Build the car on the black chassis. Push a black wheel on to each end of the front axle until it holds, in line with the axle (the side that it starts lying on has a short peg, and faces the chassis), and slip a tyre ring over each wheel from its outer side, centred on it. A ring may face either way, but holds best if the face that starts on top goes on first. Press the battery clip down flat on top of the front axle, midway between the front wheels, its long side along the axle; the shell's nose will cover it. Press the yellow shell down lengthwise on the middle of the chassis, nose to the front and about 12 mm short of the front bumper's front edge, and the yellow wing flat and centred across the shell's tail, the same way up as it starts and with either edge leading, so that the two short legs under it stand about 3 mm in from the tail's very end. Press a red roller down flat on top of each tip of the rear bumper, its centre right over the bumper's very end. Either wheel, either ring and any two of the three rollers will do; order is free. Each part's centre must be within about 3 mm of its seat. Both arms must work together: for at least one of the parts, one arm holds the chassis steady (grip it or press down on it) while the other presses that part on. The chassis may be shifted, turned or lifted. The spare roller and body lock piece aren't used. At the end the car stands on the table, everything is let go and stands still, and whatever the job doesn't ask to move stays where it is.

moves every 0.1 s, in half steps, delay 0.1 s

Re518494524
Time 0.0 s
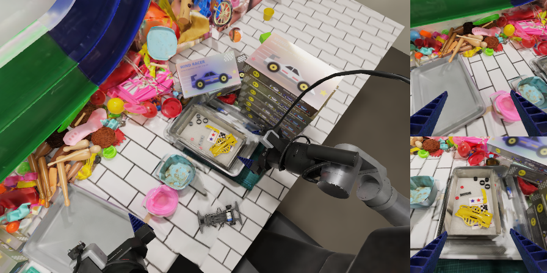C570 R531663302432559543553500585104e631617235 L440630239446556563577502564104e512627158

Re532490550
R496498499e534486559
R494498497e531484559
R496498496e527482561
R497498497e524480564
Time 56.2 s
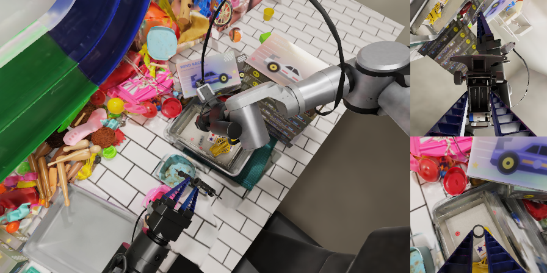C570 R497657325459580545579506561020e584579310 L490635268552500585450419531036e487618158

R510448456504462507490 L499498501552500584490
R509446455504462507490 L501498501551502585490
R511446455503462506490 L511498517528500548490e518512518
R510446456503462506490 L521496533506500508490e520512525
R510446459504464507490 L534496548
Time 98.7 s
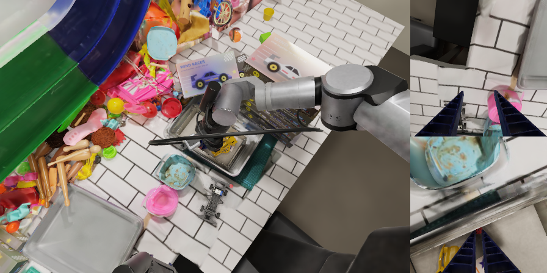C570 R493687306468592479443500582012e568587302 L465660215499600498407499538051e459578150

R501502499501500499489
R501502499500498500489
hold
hold
hold
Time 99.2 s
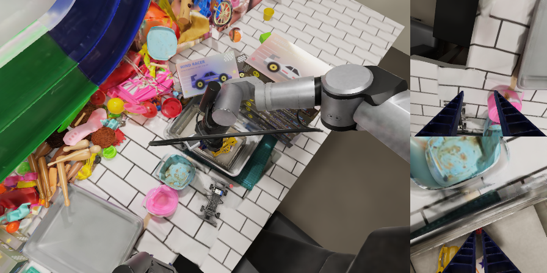C570 R493687306468592479443500582012e570586303 L465660215499600498407499538051e459578150

hold
R507474501
R511444503
R517418483
R523408455
R526444435
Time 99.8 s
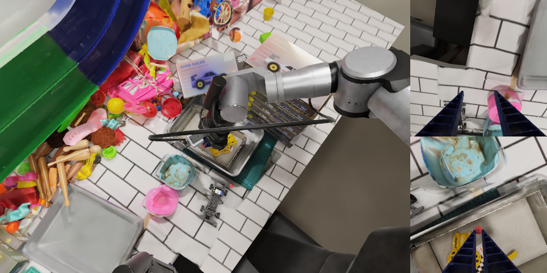C570 R498673302469593479445500583012e576580308 L465660215499600498407499538051e459578150

R523480429
R524494428
R517496455
R513508459
R513516459
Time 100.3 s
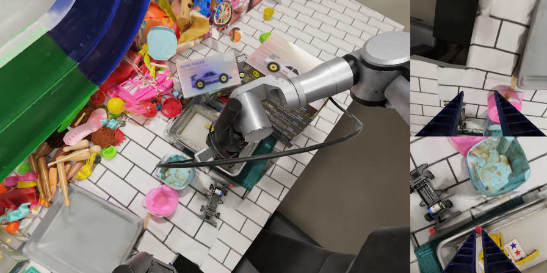C570 R503671288469593479444500583012e582577311 L465660215499600498407499538051e459578150

R517518455
R511512463
R509510472
R504506479
R501508487
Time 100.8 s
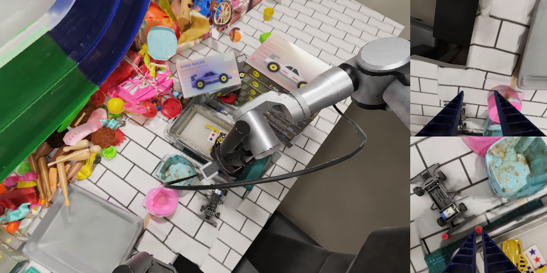C570 R506675279469593479443500582012e582579310 L465660215499600498407499538051e459578150

R499512493
R500512497
R500510497
R499510499
R499512499
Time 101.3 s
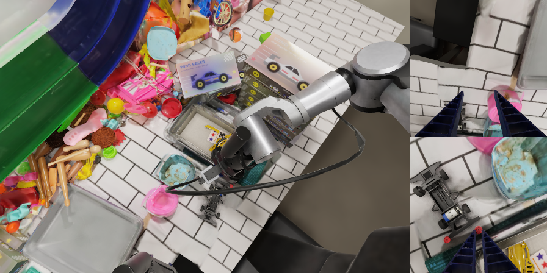C570 R507678278469593478443500582012e582581309 L465660215499600498407499538051e459578150

R499510499
R499504499
hold
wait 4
R490506499501500501490
R483512494
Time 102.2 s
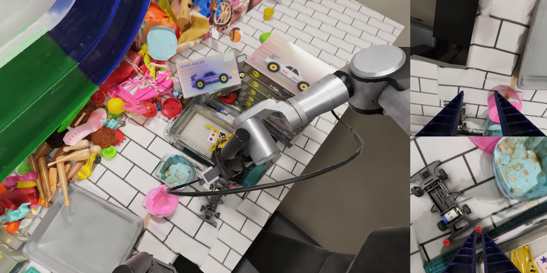C570 R506680278468593479443499582012e581582309 L465660215499600498407499538051e459578150

R482514490
R490508496
R497508500
R500512500
R501514499
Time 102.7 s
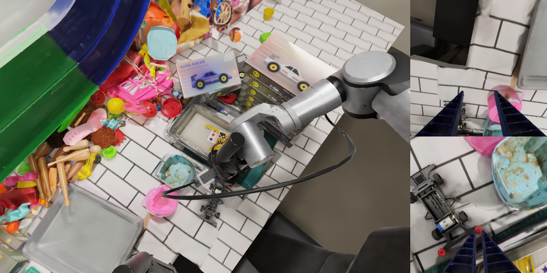C570 R503683277468592479443499582012e579584307 L465660215499600498407499538051e459578150

R501508499
R501508499
R501510499
R503514497
R501508499
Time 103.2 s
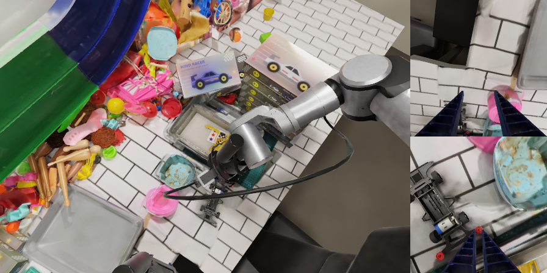C570 R504685277468592479443499582012e579586307 L465660215499600498407499538051e459578150

R501504499
hold
hold
hold
hold
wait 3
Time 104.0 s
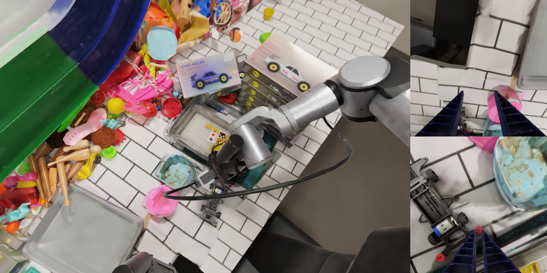C570 R504685277468592479443499582012e579586306 L465660215499600498407499538051e459578150

hold
hold
R500498500500500500514
R500498500500500500508
R500498500500500500505
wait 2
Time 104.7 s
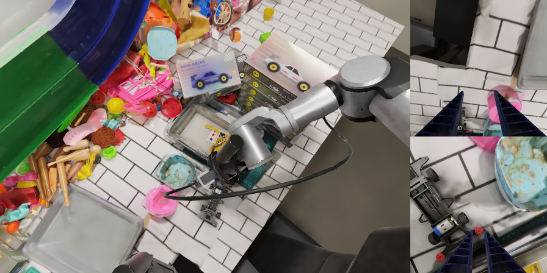C570 R504685276468592479443499582020e579586307 L465660215499600498407499538051e459578150

hold
hold
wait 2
R500470503503502497500
R500440503504502496500
R507422530510498490516
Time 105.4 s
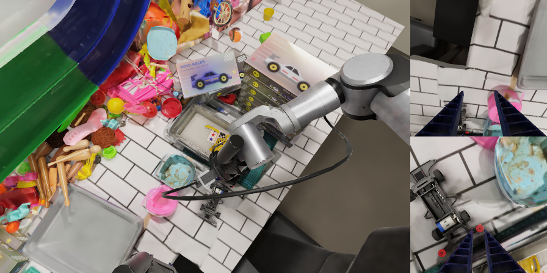C570 R505680277470594481444499583020e579583308 L465660215499600498407499538051e459578150

R525422559513498482516
R525452571513498484509
R523486565511500489500
R528502565510502487500
R520500545506500492500
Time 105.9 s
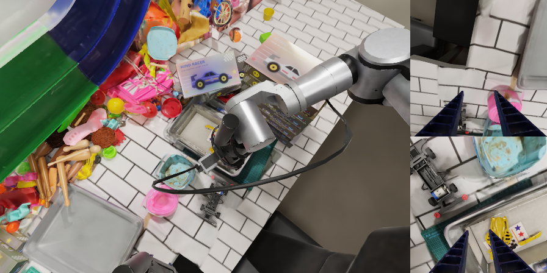C570 R512670293485598490443499582035e579574311 L465660215499600498407499538051e459578150

R520504548506500492500
R525508554507500490500
R524508555507502490500
R518506541506500492500
R511504528506500494500
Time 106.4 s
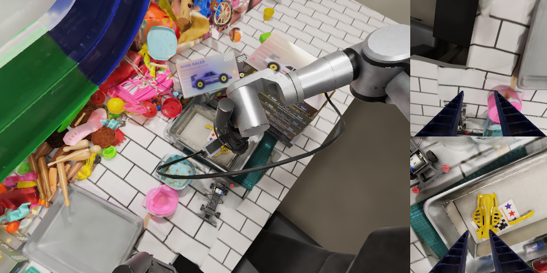C570 R518672305493600496443499582035e579573311 L465660215499600498407499538051e459578150

R506508520504500496500
R504512518504498496500
R506512517503500494500
R504510513
R503508511503500497500
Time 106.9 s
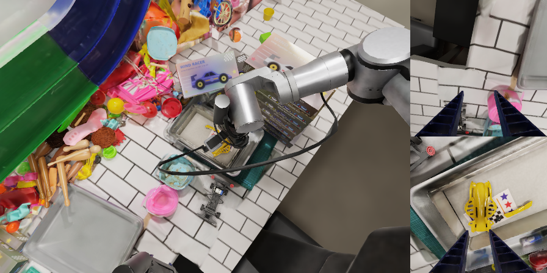C570 R520674310497600498444500583035e578574310 L465660215499600498407499538051e459578150

R503508508
R503508508
R501508510503498497500
R503510508
R501506504
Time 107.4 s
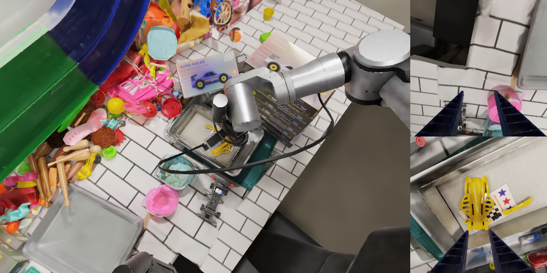C570 R521676312499600500443499582035e577575310 L465660215499600498407499538051e459578150

hold
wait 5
R494512494499502499500
R493524490
R496518493
R499516499
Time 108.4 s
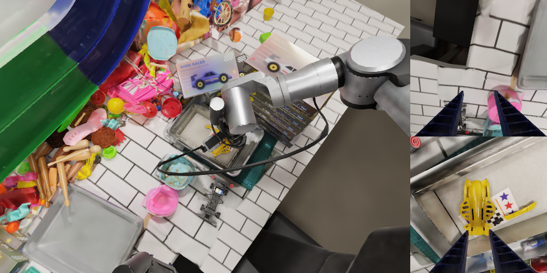C570 R520679311500600500444500583035e575577309 L465660215499600498407499538051e459578150

R499518499
R500518497
R500514500500502500500
R499512499
R499512499
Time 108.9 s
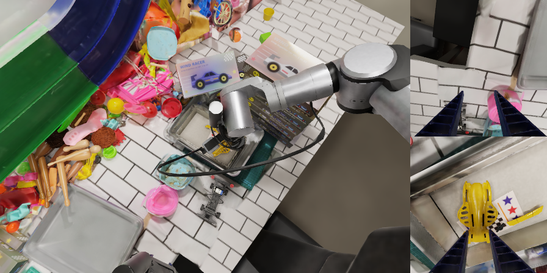C570 R520683311500600500444500583035e574580307 L465660215499600498407499538051e459578150

R499512499
R500510500
R501506499500502500465
R500502500500502500465
R500500500500500500474
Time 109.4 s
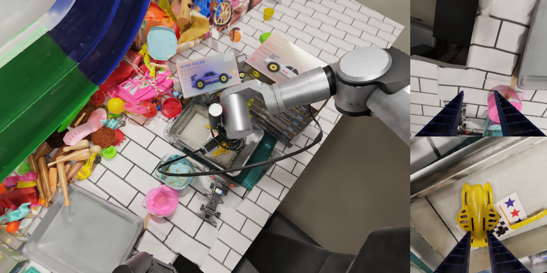C570 R519685311499600500445500584027e574580307 L465660215499600498407499538051e459578150

R500500500500500500474
R500500500500500500474
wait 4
R500472500
R500442500
R490410487500492500490
R486394469500482500490
R479428448500478503490
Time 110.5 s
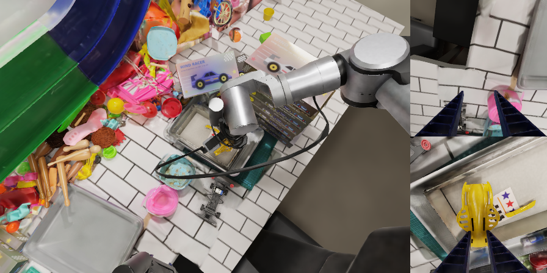C570 R520670308501600500440501580027e574575309 L465660215499600498407499538051e459578150

R479468436500478503490
R483484429500478500490
R487488456500488500490
R487498456500488500490
R486504443500482500490
